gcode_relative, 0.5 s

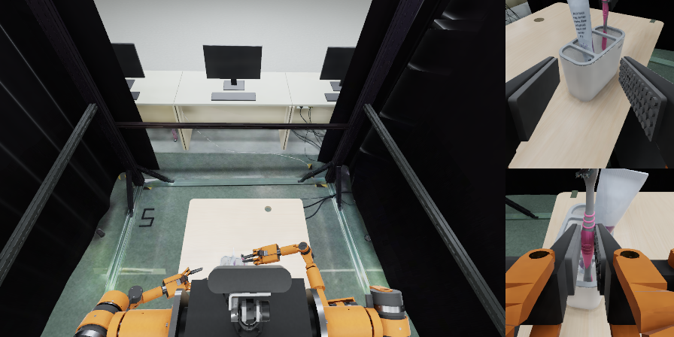R 372 -1 170, -1 88 -48, 100 1 0, 11. L 293 217 184, 45 -80 -40, -87 -49 0, 48. Camera -82 11 1491, 63 -4 -77, -2 -100 3

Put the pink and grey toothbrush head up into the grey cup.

T1 G91 G1 X-1.3 Y-2.6 Z-25.1 A0.0 B0.0 C0.0 S0.0
T2 G91 G1 X0.0 Y0.0 Z0.0 A0.0 B0.0 C0.0 S48.9
